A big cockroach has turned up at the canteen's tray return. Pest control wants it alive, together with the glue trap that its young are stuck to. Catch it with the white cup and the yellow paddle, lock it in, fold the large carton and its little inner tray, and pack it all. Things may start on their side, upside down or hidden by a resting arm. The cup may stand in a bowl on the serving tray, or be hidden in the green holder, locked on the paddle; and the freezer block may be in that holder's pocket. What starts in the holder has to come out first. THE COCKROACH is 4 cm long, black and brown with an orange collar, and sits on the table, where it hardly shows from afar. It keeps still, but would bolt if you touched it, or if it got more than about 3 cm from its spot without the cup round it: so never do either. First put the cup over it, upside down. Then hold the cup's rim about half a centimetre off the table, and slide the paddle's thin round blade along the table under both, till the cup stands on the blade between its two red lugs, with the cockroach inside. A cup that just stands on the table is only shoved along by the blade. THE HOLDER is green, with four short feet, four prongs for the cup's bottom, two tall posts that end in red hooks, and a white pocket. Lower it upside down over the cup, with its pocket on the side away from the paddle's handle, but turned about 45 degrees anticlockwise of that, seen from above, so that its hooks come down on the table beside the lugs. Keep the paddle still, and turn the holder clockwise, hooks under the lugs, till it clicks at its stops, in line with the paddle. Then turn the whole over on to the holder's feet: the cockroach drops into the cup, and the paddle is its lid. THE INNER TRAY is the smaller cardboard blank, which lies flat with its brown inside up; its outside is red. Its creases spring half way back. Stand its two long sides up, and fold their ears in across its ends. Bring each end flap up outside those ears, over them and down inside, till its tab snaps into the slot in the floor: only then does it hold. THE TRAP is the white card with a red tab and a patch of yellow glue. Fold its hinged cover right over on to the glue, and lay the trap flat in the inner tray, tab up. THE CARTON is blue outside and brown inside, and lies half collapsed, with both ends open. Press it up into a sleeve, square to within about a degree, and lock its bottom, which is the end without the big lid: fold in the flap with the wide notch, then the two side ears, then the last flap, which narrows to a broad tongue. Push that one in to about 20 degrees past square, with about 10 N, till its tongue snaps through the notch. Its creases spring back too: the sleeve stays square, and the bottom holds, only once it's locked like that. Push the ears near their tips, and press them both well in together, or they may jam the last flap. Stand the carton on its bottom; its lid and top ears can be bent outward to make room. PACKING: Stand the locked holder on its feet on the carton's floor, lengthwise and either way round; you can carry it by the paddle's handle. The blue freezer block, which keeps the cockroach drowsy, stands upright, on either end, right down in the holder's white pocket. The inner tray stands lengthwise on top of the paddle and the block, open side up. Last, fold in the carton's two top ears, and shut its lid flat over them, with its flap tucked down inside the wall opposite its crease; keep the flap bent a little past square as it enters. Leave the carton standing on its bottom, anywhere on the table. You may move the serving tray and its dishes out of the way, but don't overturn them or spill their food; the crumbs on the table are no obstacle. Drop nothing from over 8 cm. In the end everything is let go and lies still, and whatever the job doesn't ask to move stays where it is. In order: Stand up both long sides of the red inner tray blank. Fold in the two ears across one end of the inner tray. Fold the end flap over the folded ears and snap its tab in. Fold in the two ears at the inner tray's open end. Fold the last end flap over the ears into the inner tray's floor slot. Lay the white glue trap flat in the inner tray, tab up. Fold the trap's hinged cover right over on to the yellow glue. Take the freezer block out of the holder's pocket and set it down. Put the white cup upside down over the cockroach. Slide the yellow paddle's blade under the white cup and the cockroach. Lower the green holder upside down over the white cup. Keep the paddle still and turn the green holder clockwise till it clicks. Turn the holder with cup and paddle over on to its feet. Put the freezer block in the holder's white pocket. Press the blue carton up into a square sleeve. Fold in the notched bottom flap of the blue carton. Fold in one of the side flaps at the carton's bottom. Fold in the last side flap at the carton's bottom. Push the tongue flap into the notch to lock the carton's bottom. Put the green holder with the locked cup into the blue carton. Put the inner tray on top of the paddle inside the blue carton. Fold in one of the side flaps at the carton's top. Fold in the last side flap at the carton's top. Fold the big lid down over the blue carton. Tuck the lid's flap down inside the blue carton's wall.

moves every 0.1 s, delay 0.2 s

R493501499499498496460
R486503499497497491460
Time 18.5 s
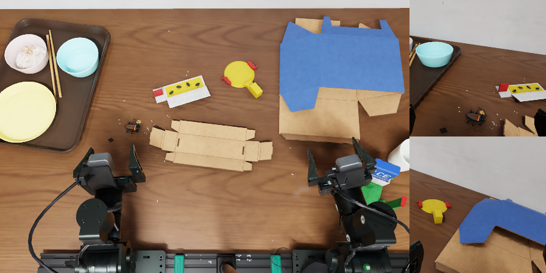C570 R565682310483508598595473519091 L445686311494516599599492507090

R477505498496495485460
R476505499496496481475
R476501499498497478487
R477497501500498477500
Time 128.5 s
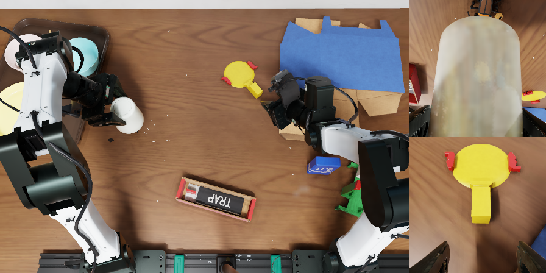C570 R540716354454564562581500559050 L448696336554584499500501600064

L502518498500501498490
L502513496
L503508495
L503506495
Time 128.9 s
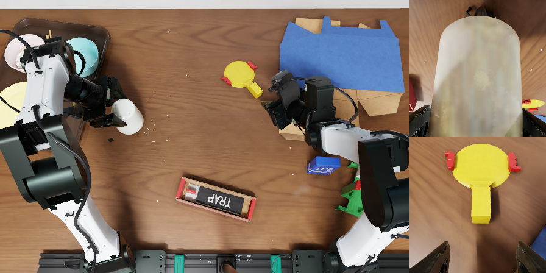C570 R540716354454564562581500559049 L447702338554584499499501600064

L503505496
L503505496
L503505496
L503505496
L503505496
L503503496
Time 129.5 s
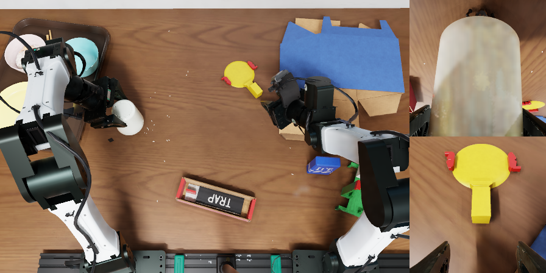C570 R540716354454564562581500559049 L447703338554584499499501600064

L502501498
hold
hold
hold
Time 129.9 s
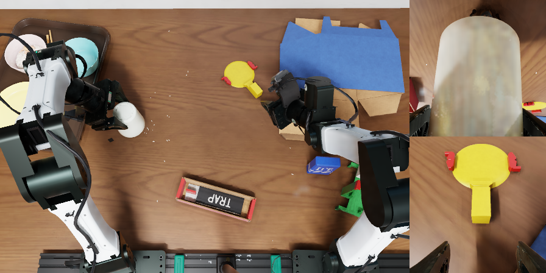C570 R540716354454564562581500559049 L447704337555584498500502600064

L501504500
L501509500
L501516500
L501520500
L501520499
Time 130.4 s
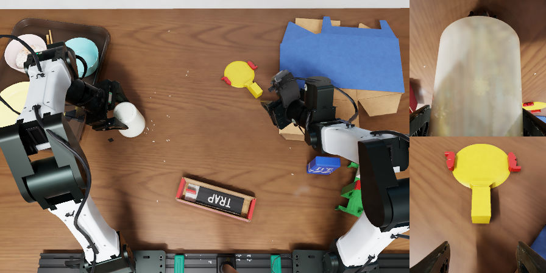C570 R540716354454564562581500559049 L447706337555583500500500600064

L501517498
L501513498
L501511499
L501507499
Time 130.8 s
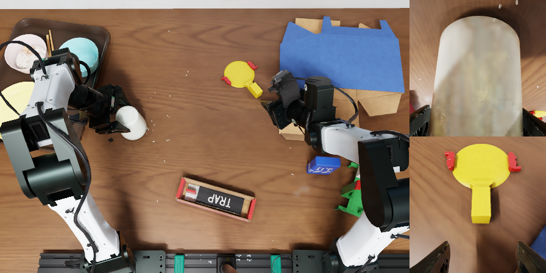C570 R540716354454564562581500559049 L447712337555583499500501600064

L501504499
L501503499
L501503499
L501503499
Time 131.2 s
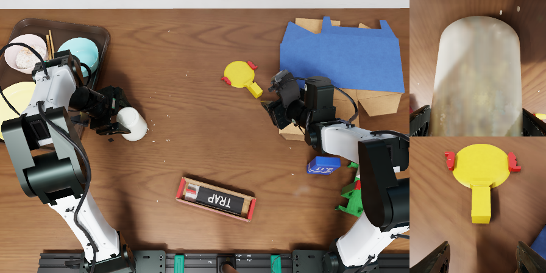C570 R540716354454564562581500559049 L447713337555583499500501600064

L501503499
L501503499
L501503499
L501503499
R495503506 L501503499
R491506512500501500500 L500503499
R486511520 L501503498
R484511528501503501500 L500503499
R484511530502503502500 L501503499
R486512528502503502500 L501503498
R491509521501503501500 L500503499
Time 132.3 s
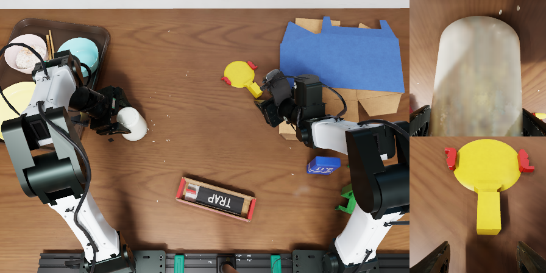C570 R536721358454565561580500560049 L447713337556583499500501600064

R494505517 L500503499
R496499514502502501500 L500503498
R497497512502502502500 L500503498
R498496509 L501503499
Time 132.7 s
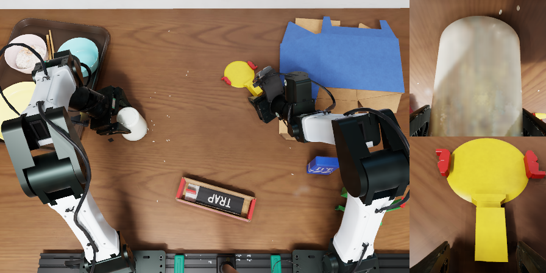C570 R533726362455565561581500559049 L447713337556583499500501600064

R498496509 L501503498
R498496509 L500503498
R498496509 L500503498
R498496509 L501503498
R498496509 L500503498
R499497507 L500503499
R499499504 L500503498
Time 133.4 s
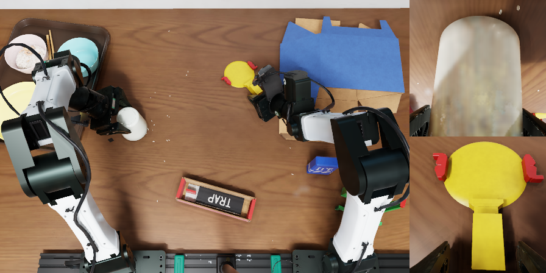C570 R533725364455565562581500559049 L447713337556583499500501600064

L501503499
L500503499
L500503498
L500503498
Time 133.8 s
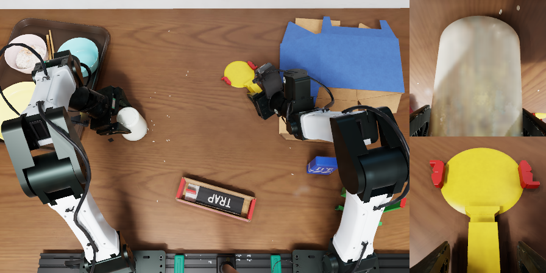C570 R532725365455564563582500558049 L447713337556583499500501600064

R500499500500500500460 L500503499
R500500500500500500460 L500503498
R500500500500500500473 L500503498
R500500500500500500481 L500503499
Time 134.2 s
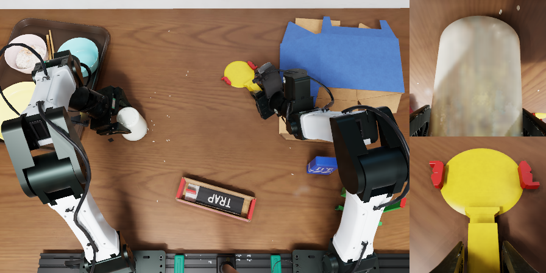C570 R532725365455564563582500558024 L447713337556583499500501600064

R500500500500500500481 L500503498
R500500500500500500481 L500503499
L500499499
L500496499
L500495499
L500495500
R500486500 L500495500
R499473500501499500490 L500495500
R481468491502486500490 L500495500
